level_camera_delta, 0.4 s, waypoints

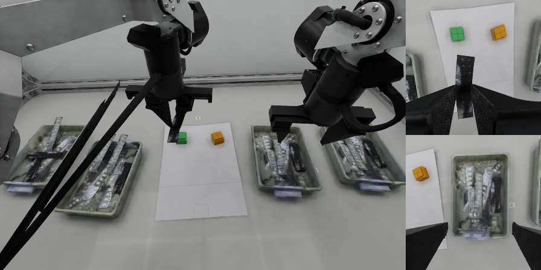R 197 309 273, 1 99 17, 100 0 -8, 87. L -70 301 320, 0 100 0, 99 0 -10, 21. Camera 456, -2 73 68, 100 3 0

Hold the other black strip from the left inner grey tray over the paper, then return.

R500501501500500500501 L504494502501500499490
